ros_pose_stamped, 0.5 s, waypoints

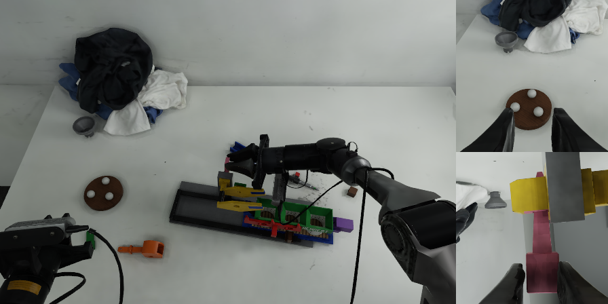R 427 13 145, 16 93 -33, -98 19 5, 19. L 235 317 255, 91 12 -40, 12 -99 -3, 23. Camera 18 25 774, 57 0 -82, 0 -100 0
right_pose: {position: {x: 0.4271, y: 0.0131, z: 0.1453}, orientation: {x: -0.508, y: 0.637, z: 0.386, w: 0.433}}
right_gripper: {position: 0.0188}
left_pose: {position: {x: 0.2346, y: 0.3173, z: 0.2552}, orientation: {x: -0.836, y: -0.041, z: -0.545, w: 0.045}}
left_gripper: {position: 0.0230}

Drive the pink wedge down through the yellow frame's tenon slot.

right_pose: {position: {x: 0.4264, y: 0.0113, z: 0.1455}, orientation: {x: -0.508, y: 0.637, z: 0.385, w: 0.433}}
right_gripper: {position: 0.0323}
left_pose: {position: {x: 0.2346, y: 0.3174, z: 0.2551}, orientation: {x: -0.836, y: -0.040, z: -0.545, w: 0.046}}
left_gripper: {position: 0.0238}
